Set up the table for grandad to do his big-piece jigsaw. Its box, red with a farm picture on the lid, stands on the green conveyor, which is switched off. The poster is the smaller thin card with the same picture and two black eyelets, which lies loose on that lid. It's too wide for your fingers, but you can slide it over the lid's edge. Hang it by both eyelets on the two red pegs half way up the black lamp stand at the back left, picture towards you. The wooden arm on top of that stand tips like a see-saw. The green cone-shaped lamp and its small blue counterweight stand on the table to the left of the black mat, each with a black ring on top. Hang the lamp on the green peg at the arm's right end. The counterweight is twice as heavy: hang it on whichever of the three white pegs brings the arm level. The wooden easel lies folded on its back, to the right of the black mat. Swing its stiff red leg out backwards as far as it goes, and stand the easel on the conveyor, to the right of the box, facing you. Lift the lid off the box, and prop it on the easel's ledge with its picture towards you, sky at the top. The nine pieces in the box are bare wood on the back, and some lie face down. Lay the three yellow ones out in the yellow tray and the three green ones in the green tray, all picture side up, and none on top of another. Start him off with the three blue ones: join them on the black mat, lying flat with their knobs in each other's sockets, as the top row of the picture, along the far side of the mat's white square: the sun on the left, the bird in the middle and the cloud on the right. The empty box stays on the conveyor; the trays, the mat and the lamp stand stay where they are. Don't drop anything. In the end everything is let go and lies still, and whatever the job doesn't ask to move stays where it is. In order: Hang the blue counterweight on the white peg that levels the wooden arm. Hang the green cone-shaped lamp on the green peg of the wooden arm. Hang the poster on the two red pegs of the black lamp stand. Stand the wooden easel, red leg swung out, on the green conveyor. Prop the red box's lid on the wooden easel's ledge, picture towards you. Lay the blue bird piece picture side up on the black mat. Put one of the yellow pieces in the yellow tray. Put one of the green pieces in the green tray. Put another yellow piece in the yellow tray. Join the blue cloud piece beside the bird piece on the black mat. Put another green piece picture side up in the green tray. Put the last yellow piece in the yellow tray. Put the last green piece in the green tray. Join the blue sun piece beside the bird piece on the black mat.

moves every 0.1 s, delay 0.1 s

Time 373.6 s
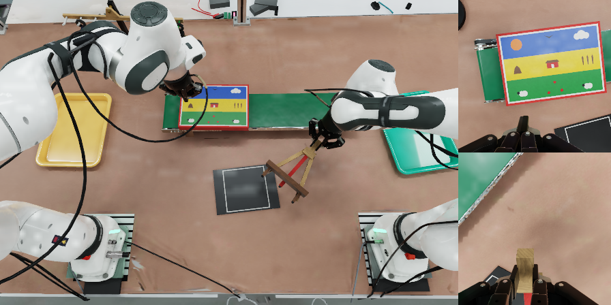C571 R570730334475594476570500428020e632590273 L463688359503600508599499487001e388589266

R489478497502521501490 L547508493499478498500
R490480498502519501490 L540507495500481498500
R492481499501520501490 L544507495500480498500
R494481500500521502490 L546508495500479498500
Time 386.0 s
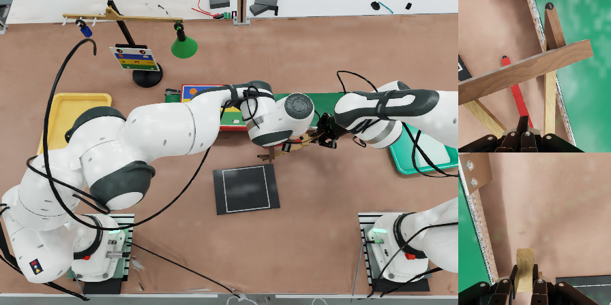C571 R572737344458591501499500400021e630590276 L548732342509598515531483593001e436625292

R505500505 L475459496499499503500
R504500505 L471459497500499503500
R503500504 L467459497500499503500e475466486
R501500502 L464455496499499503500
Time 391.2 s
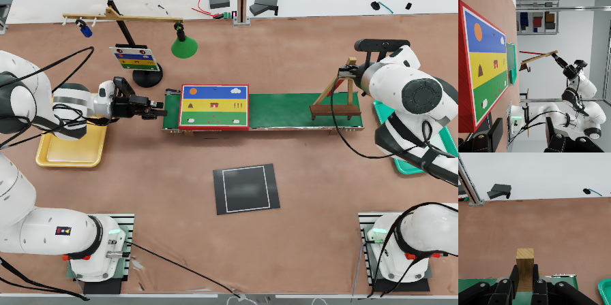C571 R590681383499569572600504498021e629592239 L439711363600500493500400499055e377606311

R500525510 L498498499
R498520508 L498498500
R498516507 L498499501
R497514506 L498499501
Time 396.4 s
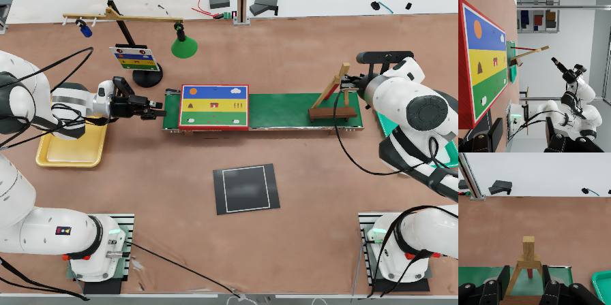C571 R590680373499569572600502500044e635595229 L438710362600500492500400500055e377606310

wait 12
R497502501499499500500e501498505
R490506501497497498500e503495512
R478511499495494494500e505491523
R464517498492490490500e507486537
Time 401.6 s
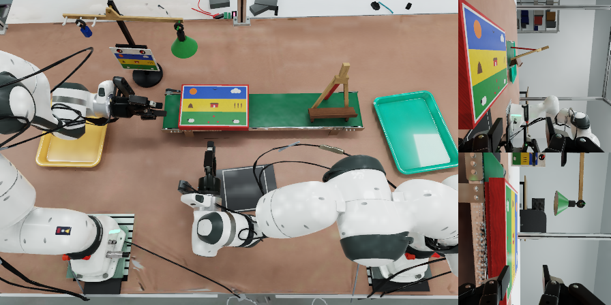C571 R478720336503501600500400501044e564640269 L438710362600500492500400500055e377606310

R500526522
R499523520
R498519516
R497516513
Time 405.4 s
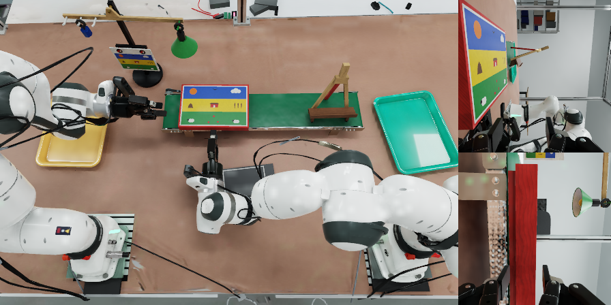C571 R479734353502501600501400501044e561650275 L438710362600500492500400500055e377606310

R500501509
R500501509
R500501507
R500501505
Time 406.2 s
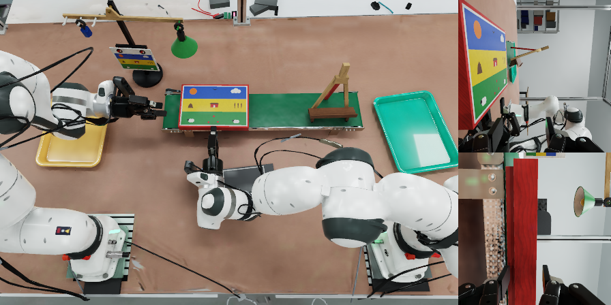C571 R479734356502501600501400501044e562650277 L438710362600500492500400500055e377606310

hold
hold
hold
R500501499499501500460
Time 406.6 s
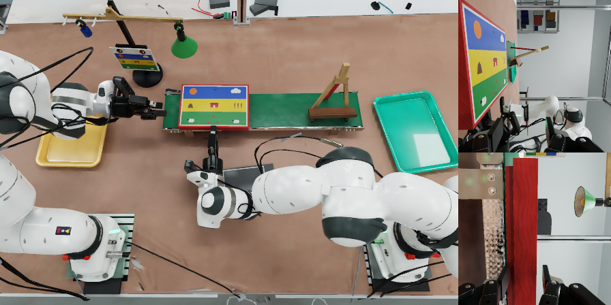C571 R479734356502501600501400501044e562650277 L438710362600500492500400500055e377606310

R500500499499501500460
R501500499499501500460
R501500500499501499472
R502500500500500499472
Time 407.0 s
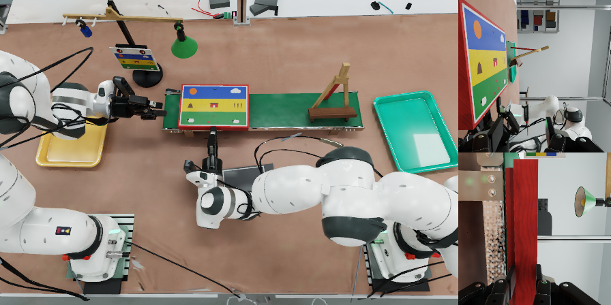C571 R478734356502501600502400501028e562650277 L438710362600500492500400500055e377606310

R502500500500500499472
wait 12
R502495499
R502490499
R502484499
R502480499
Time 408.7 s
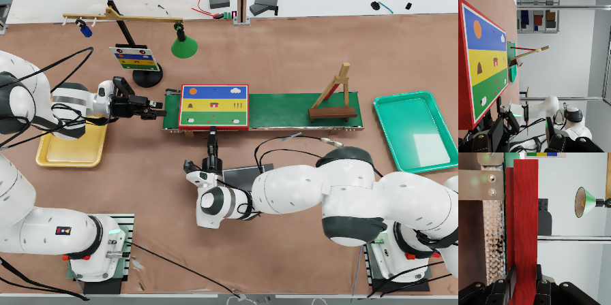C571 R478734356502501600500400501028e562650277 L438710362600500492500400500055e377606310

R501476499
R501472499
R504459496500498503490
R508448493500497503490
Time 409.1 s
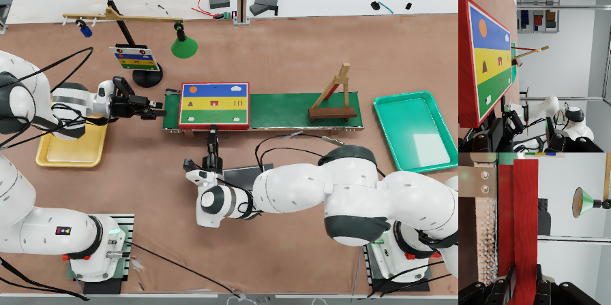C571 R479730357502501600498400501028e563645277 L438710362600500492500400500055e377606310

R520448487499491503490
R529453482499487503490
R535461480499484503490
R532471483499486504490
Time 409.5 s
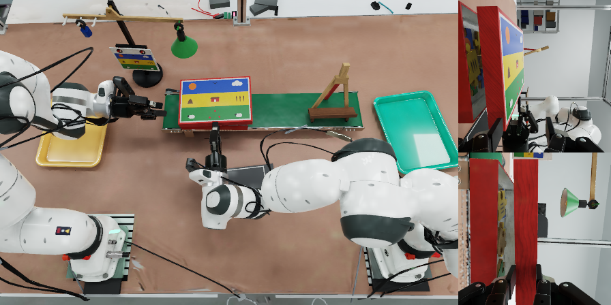C571 R484719353495502600497400501028e569633276 L438710362600500492500400500055e377606310

R529476485499487505490
R523478487500489505490
R518479489500490506490
R515480490500491506490
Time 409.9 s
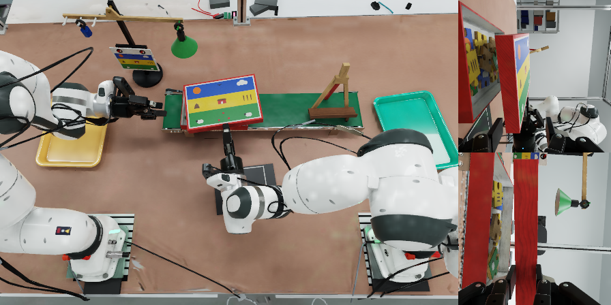C571 R492716349485502599495400502028e576621275 L438710362600500492500400500055e377606310

R511481492500492506490
R509481494500493506490
R507482495500493506490
R505482496499494506490
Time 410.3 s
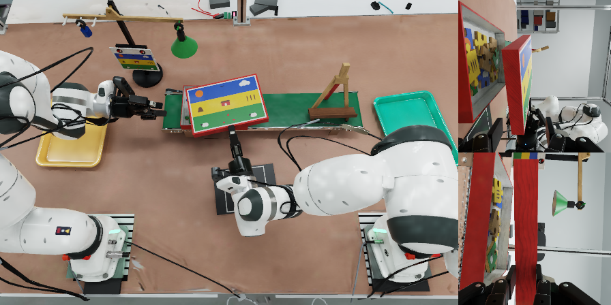C571 R496714347479502598495400501028e580616275 L438710362600500492500400500055e377606310

R505482496499494506490
R504482496499495506490
R502483497500495507490
R500484499500496507490
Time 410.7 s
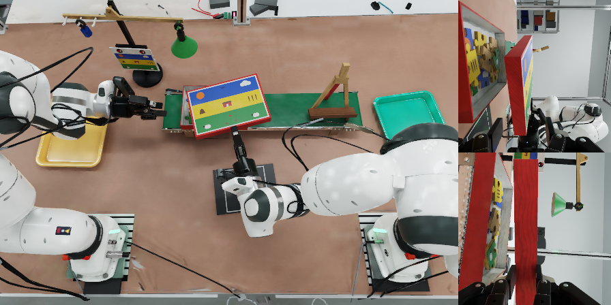C571 R498713346476503597495400502028e582613274 L438710362600500492500400500055e377606310

R498486500500497507490
R497487501500498506490
R496487501500498506490
R496486501500498506490
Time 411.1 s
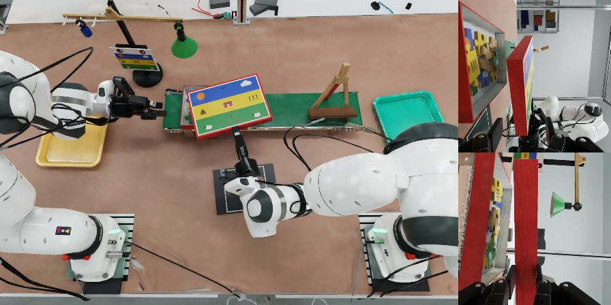C571 R498712346475503597496400502028e583612274 L438710362600500492500400500055e377606310

R497488501500498505490
R498491500499499504490
R500495499
R500498498
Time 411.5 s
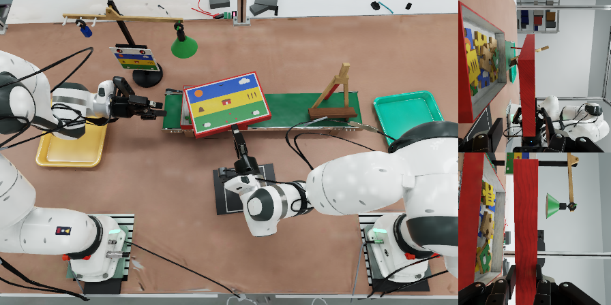C571 R498709346474502597500400502028e584611274 L438710362600500492500400500055e377606310

R500501498
R499502498
R499502499
R499502499
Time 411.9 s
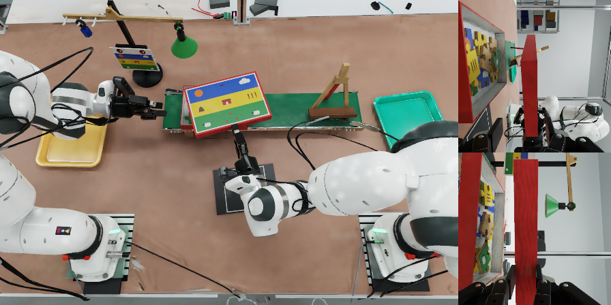C571 R498709346473502596501400503028e585610274 L438710362600500492500400500055e377606310

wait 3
R500502501
R500502501 L514499498
R499502501 L529498495500499500500
L541497493
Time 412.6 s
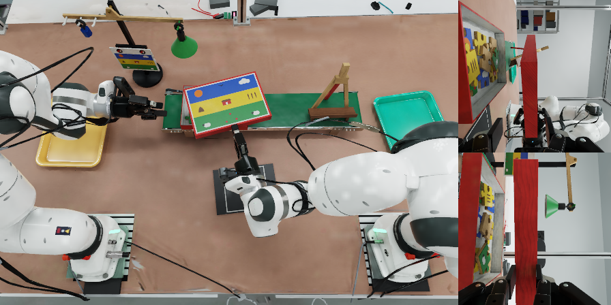C571 R498709346473502596501400502028e585611273 L440710363600500493500400500055e378606310

R499502500 L547497490500499500500
L544495490
L535493492
L526492495
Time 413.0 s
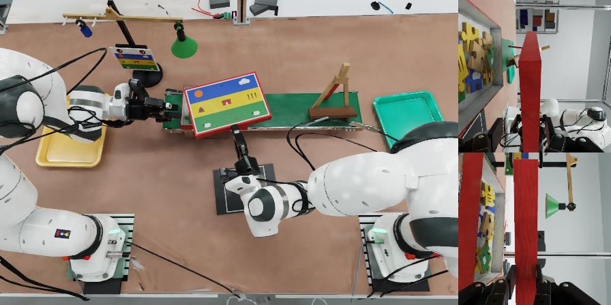C571 R498709346473502596501400502028e585611273 L455711360600499493499400502055e382606310

L520491497
L516490498
L511491498
L509491498
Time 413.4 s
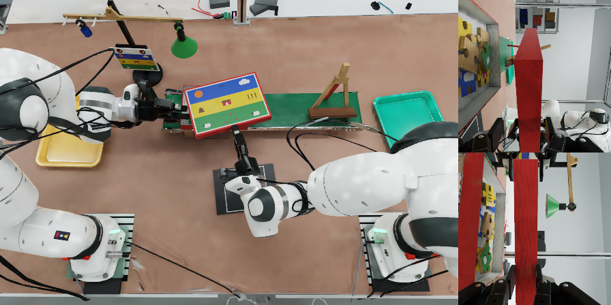C571 R498709346473502596501400502028e585611273 L460711360600499493499400501055e385606310

L509491498
L509491498
L510491498
L511491498
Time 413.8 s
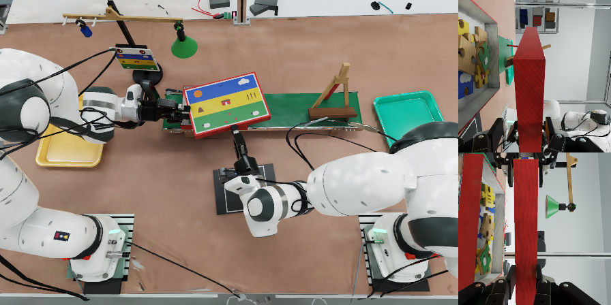C571 R497709346473502596501400502028e585611273 L463711359600499493499400501055e386606310

L510491498
L507491498
L504491499
L502491500
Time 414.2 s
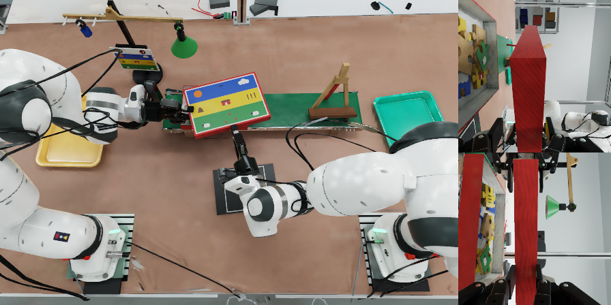C571 R497709346473502596501400503028e584611274 L465711359600499493499400501055e386606309

L501490500
L501490500
L501490500
L500491499
L500494498
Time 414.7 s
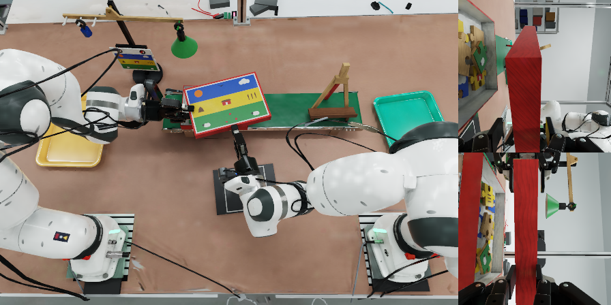C571 R498709346474502596501400502028e584611274 L466710359600499493499400500055e386605308

L499497498500499500460
L499499499499499500460
L499501500499499500460
L500502501499500500460
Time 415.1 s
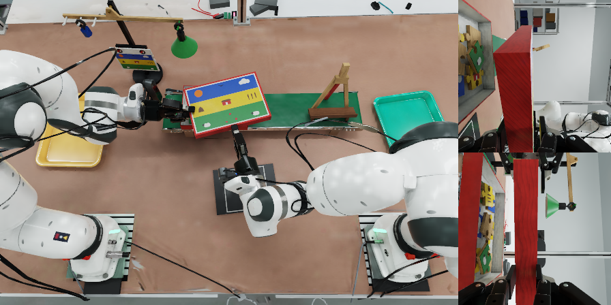C571 R498709346474502597501400502028e584611273 L465709359600500494500400500029e386603307

L500500502499500499472
L500500502500500499472
L500500502500500499472
hold
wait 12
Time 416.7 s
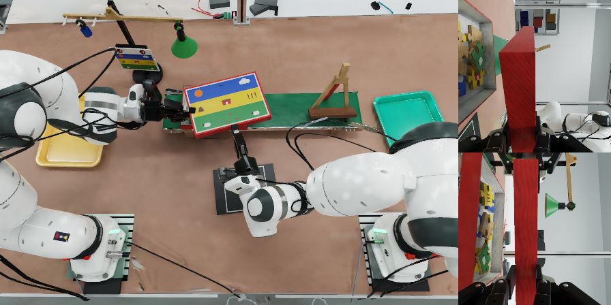C571 R498709346474502597501400502028e584611273 L466709359600500494500400500029e386604307

hold
R500501500500499499533
R500501500500499500533
R500501500500499500533
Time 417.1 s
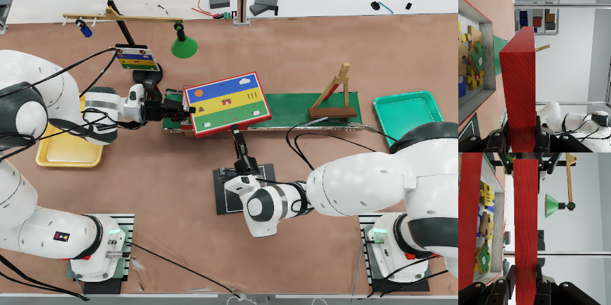C571 R498709346474502597501400502037e584611273 L466709359600499495499400500029e386604307

R500501500500500500523
R500500500500500500512 L501500497
L502500496
L501500496
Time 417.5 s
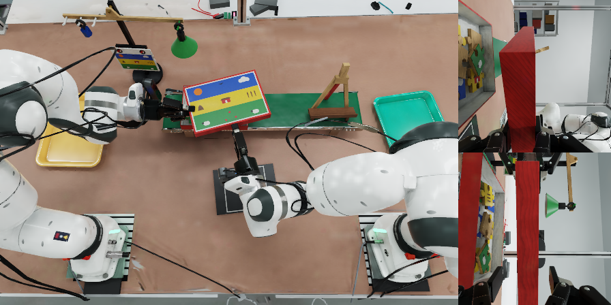C571 R498709346474502597501400502061e584611273 L465709360600499495499400500029e386604307

L501500496
L501500496
L501501496
L501501496
L501501497
R504500485 L500501497
R508500471 L500500498
R513500458499500500500
R515497462
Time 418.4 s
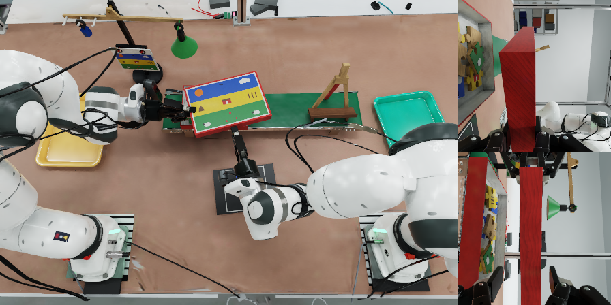C571 R498711340473504596500400504061e585611272 L466709359600499494499400500029e386604307

R522492465493502500500
R529488470486504499500
R533484478479505498500
R534481483475504497500
